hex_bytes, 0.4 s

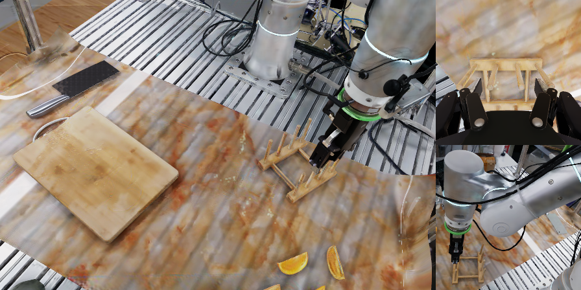R 317 657 481, -1 100 -1, -82 -1 -57, 72. Camera 771, 8 79 61, 100 -10 0

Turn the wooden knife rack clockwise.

8017FB873807810807B03
